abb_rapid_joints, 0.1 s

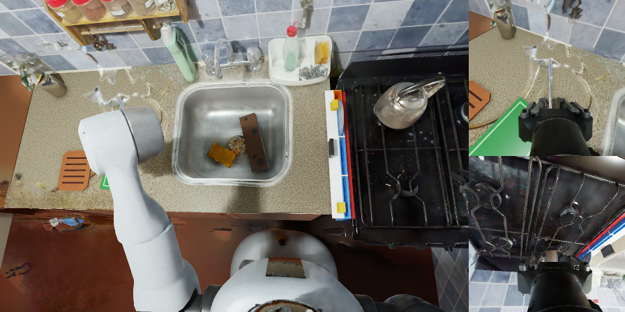R joints -158 40 114 128 -110 36 23, 325 -459 533, 68 17 -71, -25 97 0, 23. L joints 122 83 12 -107 160 -10 26, 502 552 462, 55 33 -76, 52 -85 1, 29. Camera 148 7 1363, 26 16 -95, 3 -99 -16
T_ROB_R: MoveAbsJ [-157.6,39.6,114.4,127.6,-110.4,36.2,22.8], vmax, fine, tool0;
T_ROB_R: g_MoveTo 23.2;
T_ROB_L: MoveAbsJ [122.2,83.1,11.8,-106.9,159.8,-9.6,25.7], vmax, fine, tool0;
T_ROB_L: g_MoveTo 29.2;

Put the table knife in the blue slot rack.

T_ROB_R: g_MoveTo 23.9;
T_ROB_L: MoveAbsJ [122.5,83.5,12.1,-106.9,159.7,-9.4,26.0], vmax, fine, tool0;
T_ROB_L: g_MoveTo 27.9;
